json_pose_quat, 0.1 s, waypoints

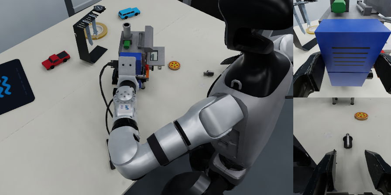R 136 -259 39, 68 63 -38, 68 -73 -1, 44. L 333 44 141, 62 -76 -20, -78 -63 0, 68. Camera -78 437 711, 40 -46 -79, -75 -66 0
{"right": {"position": [0.136, -0.259, 0.039], "rotation": [0.205, -0.774, -0.302, -0.517], "gripper": 0.044}, "left": {"position": [0.333, 0.044, 0.141], "rotation": [0.273, 0.697, -0.335, 0.572], "gripper": 0.068}}

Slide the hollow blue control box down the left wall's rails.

{"right": {"position": [0.137, -0.260, 0.039], "rotation": [0.203, -0.775, -0.297, -0.520], "gripper": 0.045}, "left": {"rotation": [0.273, 0.697, -0.337, 0.571], "gripper": 0.077}}
